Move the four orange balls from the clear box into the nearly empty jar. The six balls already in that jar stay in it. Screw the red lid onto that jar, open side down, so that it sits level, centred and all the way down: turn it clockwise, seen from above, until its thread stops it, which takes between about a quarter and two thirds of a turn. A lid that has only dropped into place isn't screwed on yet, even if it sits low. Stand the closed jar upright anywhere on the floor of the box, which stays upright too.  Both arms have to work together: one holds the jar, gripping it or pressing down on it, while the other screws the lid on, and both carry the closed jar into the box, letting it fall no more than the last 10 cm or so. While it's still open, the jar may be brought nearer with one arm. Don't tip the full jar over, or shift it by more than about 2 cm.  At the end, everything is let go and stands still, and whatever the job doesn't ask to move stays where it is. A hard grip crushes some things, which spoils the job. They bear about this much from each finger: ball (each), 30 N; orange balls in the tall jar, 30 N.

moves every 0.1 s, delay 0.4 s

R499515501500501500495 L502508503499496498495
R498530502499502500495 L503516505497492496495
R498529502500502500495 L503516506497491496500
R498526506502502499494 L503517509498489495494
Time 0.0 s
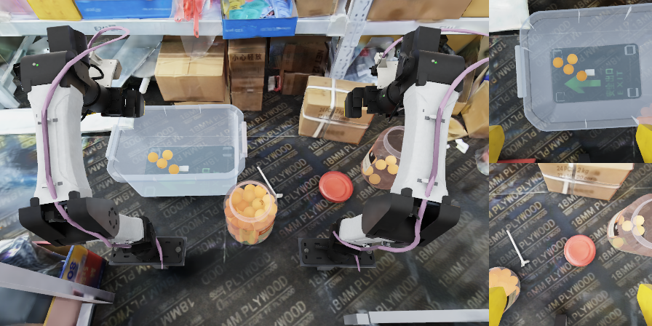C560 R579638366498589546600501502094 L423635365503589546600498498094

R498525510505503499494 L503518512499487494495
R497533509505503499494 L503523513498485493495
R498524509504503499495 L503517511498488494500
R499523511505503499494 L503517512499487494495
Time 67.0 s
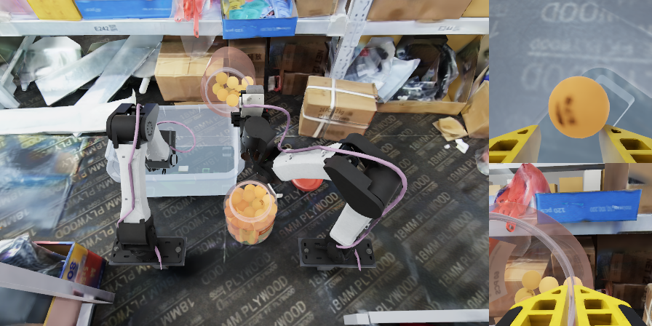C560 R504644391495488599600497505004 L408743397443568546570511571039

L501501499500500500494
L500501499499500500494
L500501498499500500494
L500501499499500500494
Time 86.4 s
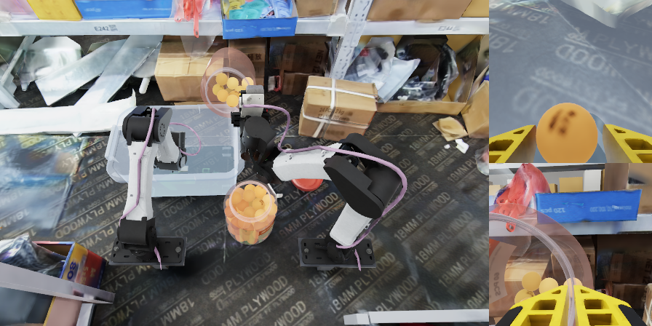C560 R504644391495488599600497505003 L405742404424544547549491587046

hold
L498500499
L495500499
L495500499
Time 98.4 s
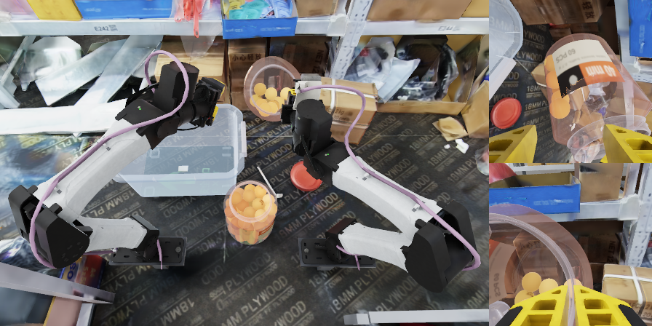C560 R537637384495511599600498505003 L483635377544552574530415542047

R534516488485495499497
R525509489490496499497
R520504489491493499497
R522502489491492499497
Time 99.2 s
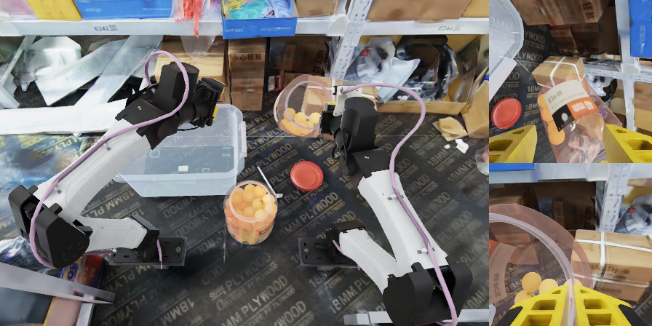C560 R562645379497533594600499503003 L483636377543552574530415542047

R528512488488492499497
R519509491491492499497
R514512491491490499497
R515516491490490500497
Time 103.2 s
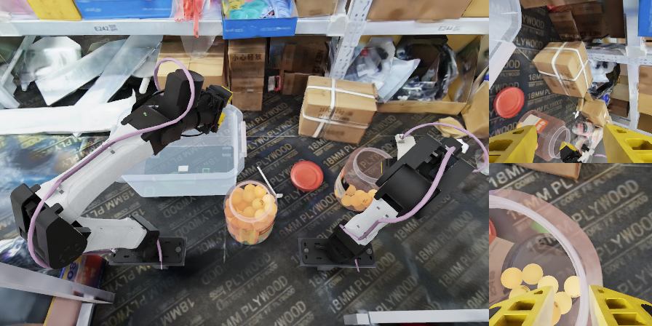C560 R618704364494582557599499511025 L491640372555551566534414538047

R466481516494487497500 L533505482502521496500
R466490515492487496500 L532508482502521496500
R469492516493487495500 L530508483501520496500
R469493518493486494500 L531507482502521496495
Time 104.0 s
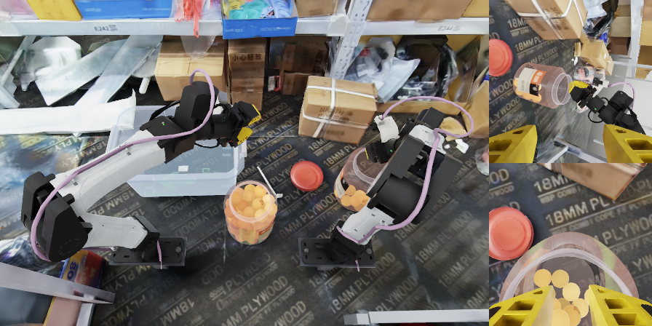C560 R600693373483586547593498536025 L508644361580544541538410522045

R471496519493487494500 L521504486501515497500
R470496519493486494500 L515502489501512497500
R469497518493486494500 L510500493501508498500
R471498517493487494500 L506499496501506499500
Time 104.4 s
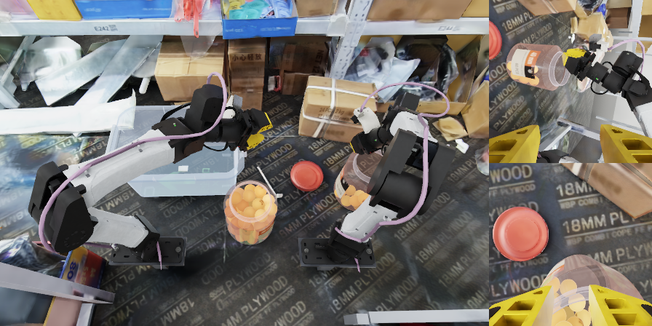C560 R588693380480590539586497552025 L515646356586542528539409515043

R471505516492485494500 L505501497501505499500
R472512515492484493500 L505501497501505499500
R478513512493486494500 L504501497500504499500
R485522507493487494500 L503502498500503500500
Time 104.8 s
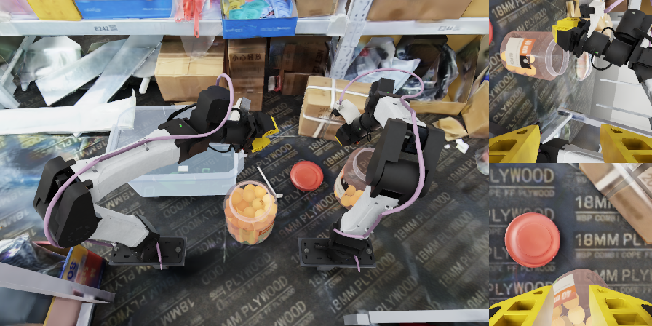C560 R577693388477593530575497566025 L518646355589540523538408512043

R493529504494488494500 L502501498
R496536504495487494500
R497526505498490495500
R499527506499491495500
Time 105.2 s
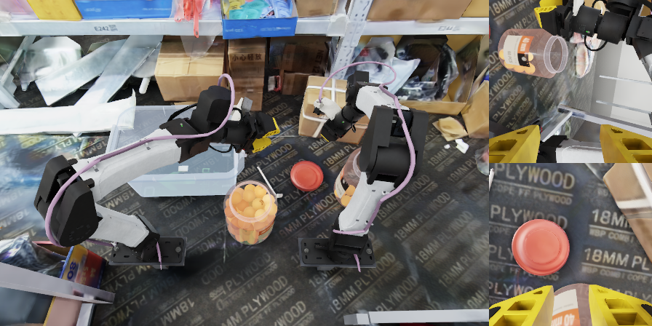C560 R568699392477595519564500577025 L519646354590539520538408511043

R501528504500492496500
R501534502499493496500
R500533499498493496500
R500522501499495497500
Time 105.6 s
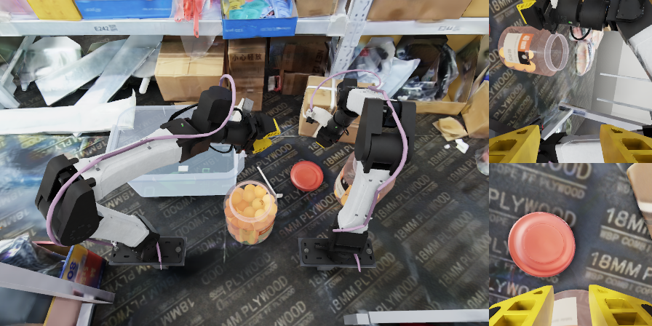C560 R567709392478597512556502583025 L519647354590539520538408510043

R499516503500497497505
R499514502500498498505
R499515500
R499515498
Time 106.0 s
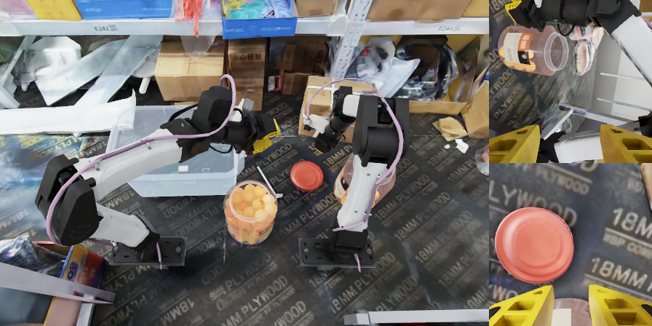C560 R567719392479597508551503586025 L519646353590539519538408510043

R499514498
R499512498
R499512498
R499512498
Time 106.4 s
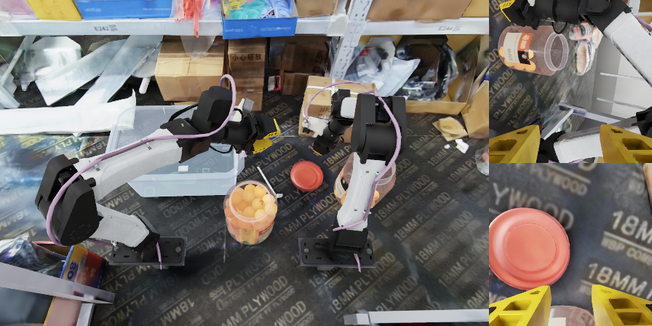C560 R567723393480597509550502587029 L519646353590539519538408510043

R499510498
R499507497
R499504497
R499503497
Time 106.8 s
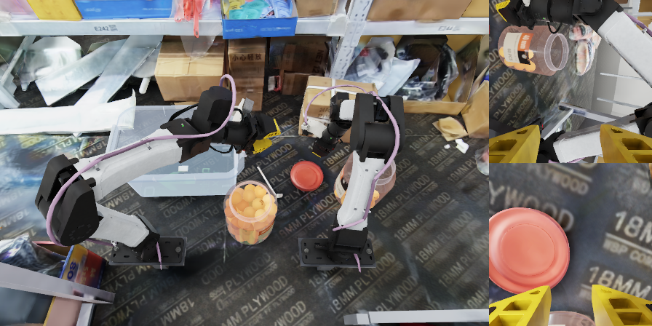C560 R567725393480597510549502587029 L519646353590539519538408510043

R498503496
R499503496
R499503496
R499502497
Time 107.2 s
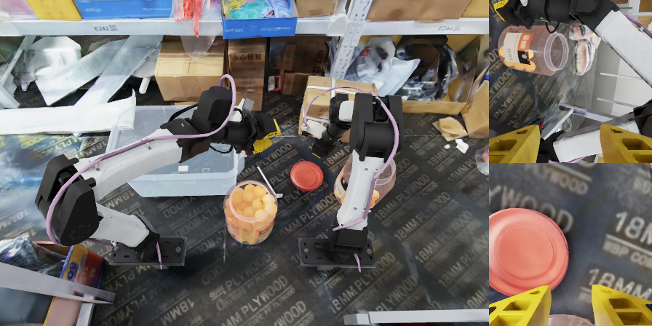C560 R567726394480597510549501587029 L519646353590539519538408510043

R500502497
R500501498
hold
hold
R499514499
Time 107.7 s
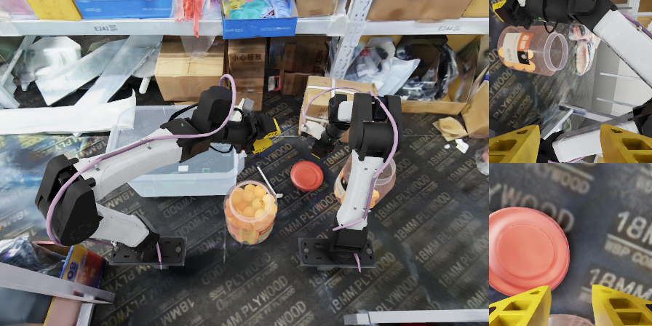C560 R567727393481598509549502587029 L519646353590539519538408510043

R499528498
R498541497
R498545501
R499537506504500499500
R500529511505500499500
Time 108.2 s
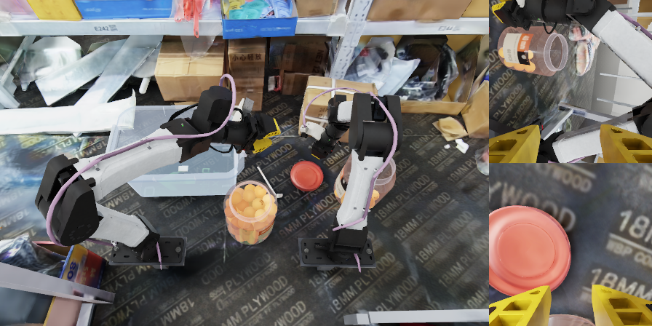C560 R567731392481598507549503587029 L519646354590539520538408510043

R500524512506500499500
R501519513505501500500
R501515511505501500500
R500507510504501500500
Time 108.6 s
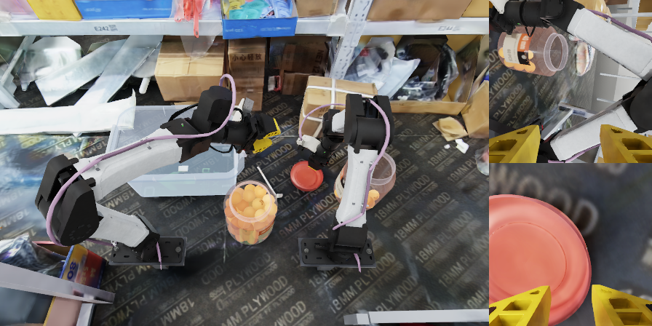C560 R566745388481598503548506587029 L519646354590539520538408510043

R501501511504501500500
R500499509503501500470
R500498508503501500470
R500499507502501500489
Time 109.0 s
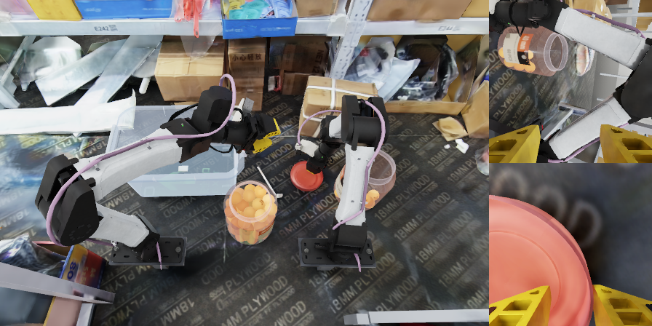C560 R566751389481598505548505588029 L519646354590539520538408510043

R500499506
R500499505
R500498505
R500499505
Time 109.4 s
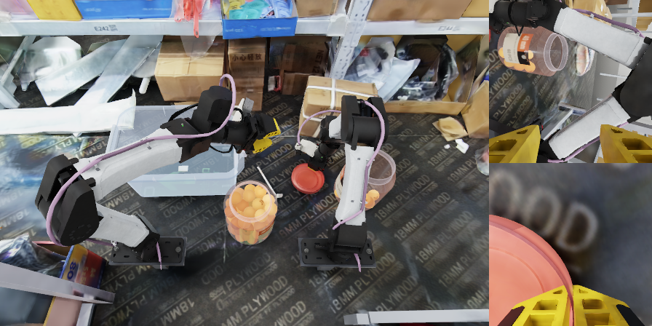C560 R566751390482598507548503587002 L519646354590539520538408510043

R500499504
R501485501
R502471499500502500499
R503457498
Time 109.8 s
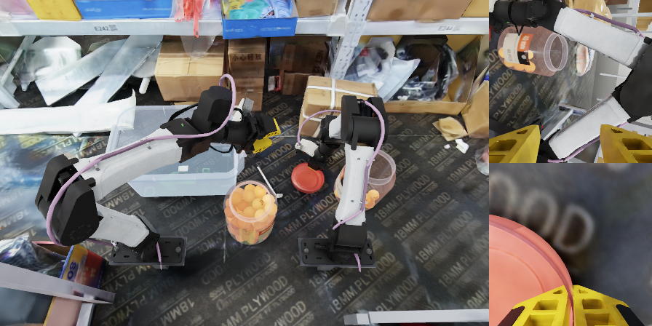C560 R567751391482598508549502587002 L519646354590539520538408510043

R504444500501504500499
R505441498501504500499
R506444493499504500499
R506447489498504501499
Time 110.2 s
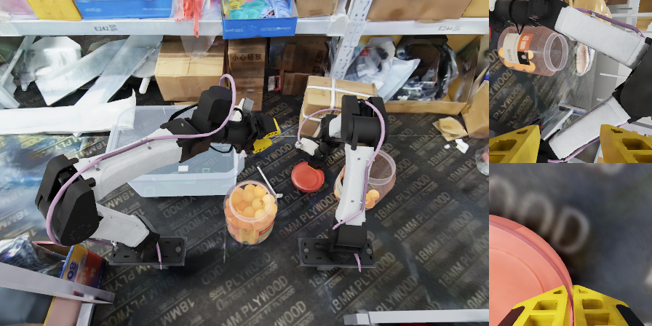C560 R567748392482598508549502587002 L519646354590539520538408510043

R506447489497505501499
R507445492498505500499
R507442494499505500499
R506442493500505500499
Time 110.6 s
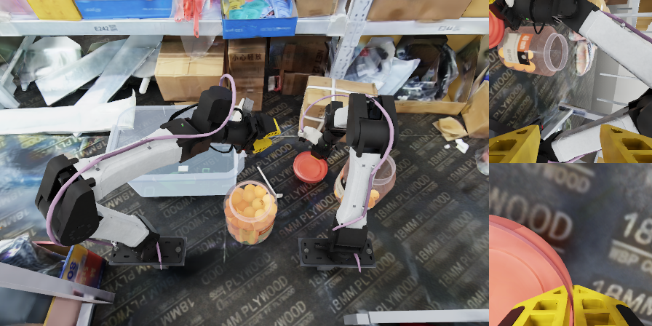C560 R567732393482598511551500586002 L519646354590539520538408510043

R507443491499505500499 L509504498501499498500
R507443491499505500499 L518507496501498496500
R508443491499505500499 L526511495502496494500
R509444489499505500499 L531519496502494492500
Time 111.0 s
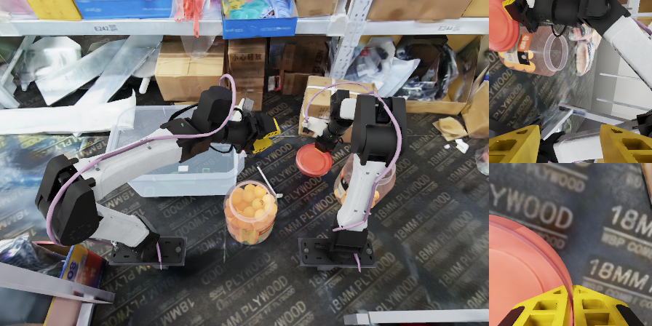C560 R568717393482598511555501584002 L519646354590539520538408510043

R511445487498506500499 L535522498502492491500
R512446486498506500499 L538519499503490489500
R509459487498505500499 L527509503504491490500
R517465483499506500499 L527506503504491488500
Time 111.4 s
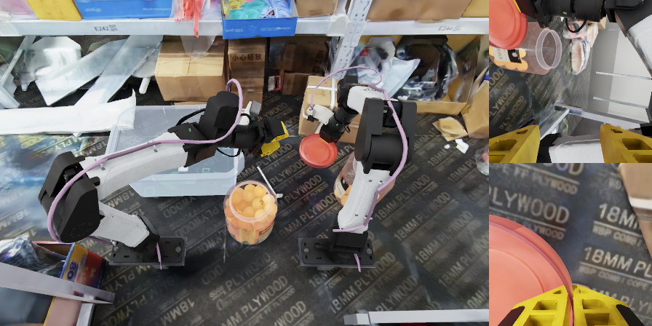C560 R569702393482598512558500581002 L526648350592535520534406509043

R525469479499508500499 L529506503505490487500
R534467478499510500499 L535512501505490487500
R527469484501507499499 L526513498503492490500
R527474484502506499499 L525510500503491490500
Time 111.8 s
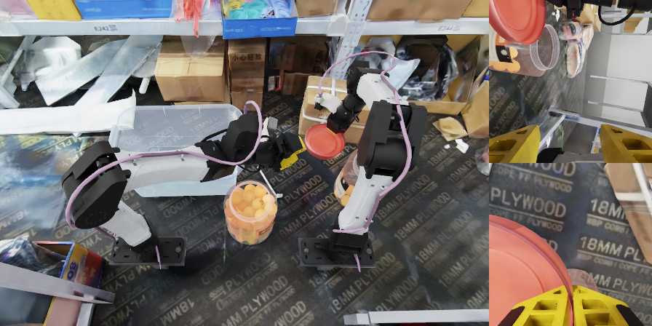C560 R572691392482598512562501579001 L538654347593529524527404509043

R530481481501507499499 L527505502504490488500
R536484478501508499499 L534509501505490487500
R530485481502506499499 L527505500504492489500
R529485481502505499499 L527501502504492488500
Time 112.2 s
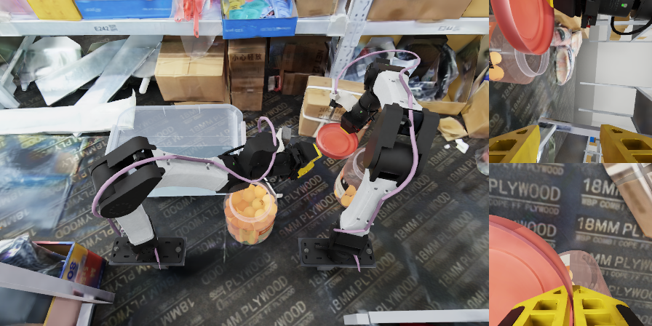C560 R582686387484598512570503571001 L548660344593521530519402507043

R529486480502505499499 L529497506504491487500
R535487477501506499499 L537501506504491486500
R528488481501504499499 L526506503503493490500
R527486482502504499499 L524510506502495493500
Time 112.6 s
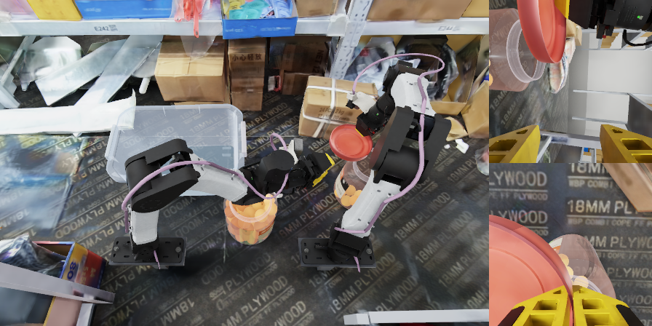C560 R593684383485598514577503563001 L558666342592514536513401506043

R526485484502504499499 L523507512502495494500
R528485484502504499499 L527506514502496494500
R527486485502504499499 L523511512501497496500
R516489489 L513512509500497498500
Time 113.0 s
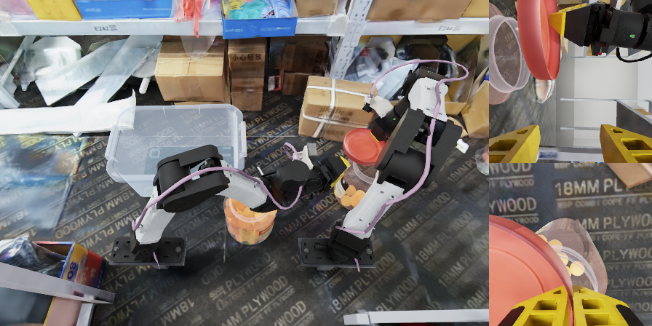C560 R604684377486598514582503556001 L569669342591505541504400503043

R511491490501501500499 L510512508
R510492491 L508511508
R510493491501501500499 L509510508
R511493492 L508513507
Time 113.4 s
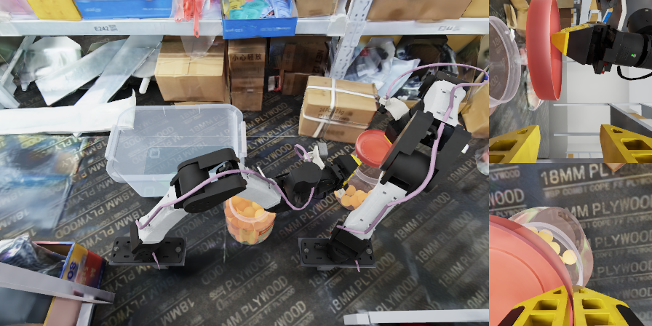C560 R613682374489598516586502550001 L578670346590499544498400502043

R509495493500501501499 L506514507
R508495494 L506515507
R508495493500500501499 L506516507
R507496492500500501499 L506517507
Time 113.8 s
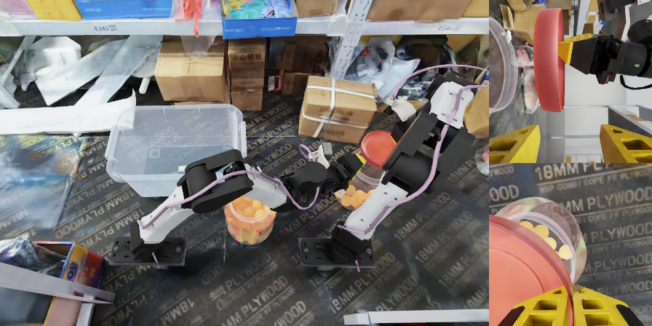C560 R616681372489598517588501548001 L581670347589497545496400501043

R504495494 L503518505500500504500
R502496496 L501518504499500504500
R500496497 L499516503499500504500
R499496496 L499515504500500503500
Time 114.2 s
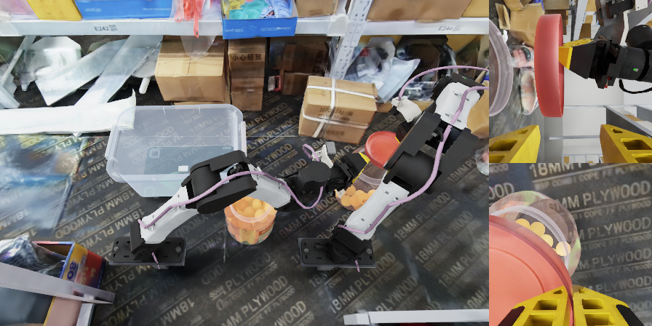C560 R619680371490598517589501547001 L584670348589495545494400501043

R499496496 L499515504500499503500
R499496497 L499515504500499503500
R500496497 L499512504
R500496499 L499507503
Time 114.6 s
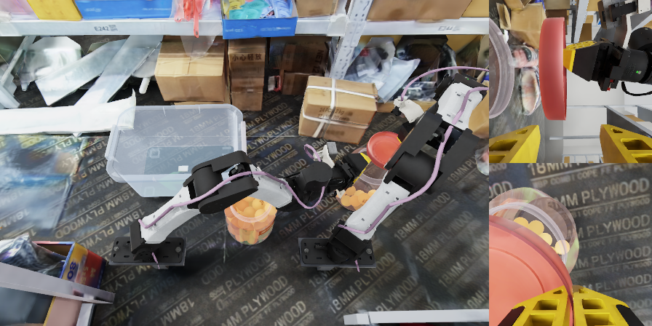C560 R619680371490598517589501546001 L584671348589496545495400501043

R499497499 L498502503
R499498500 L499500502
R499498500 L499500501
hold
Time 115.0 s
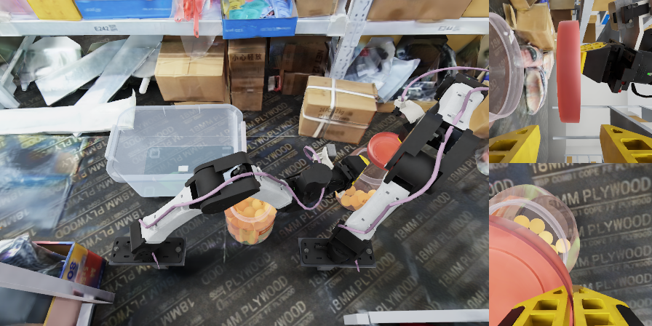C560 R620680370489598516588502547001 L584674348589498545497400502043

hold
hold
L505500502
L509499505
